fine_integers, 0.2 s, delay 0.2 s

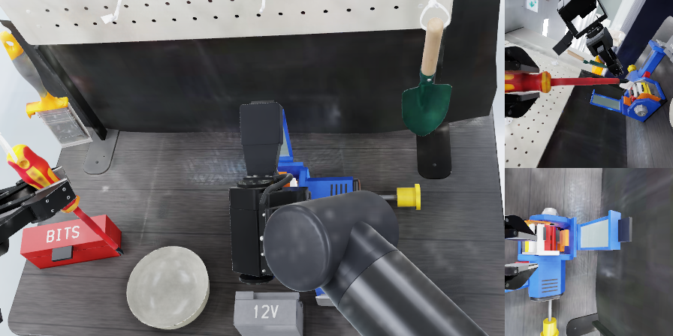R 519 -61 147, 58 3 -81, 5 -100 0, 29. L 454 182 295, 59 -79 -14, 70 60 -39, 24. Camera 154 -200 856, 49 23 -84, 12 -97 -19
51944,-6050,14661,-29758,-663,-9524,2906,45394,18186,29549,4705,17529,-9692,2423

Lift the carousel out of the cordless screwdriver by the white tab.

51930,-6227,14553,-29792,-676,-9502,3000,44455,18882,31553,6810,16646,-9496,0
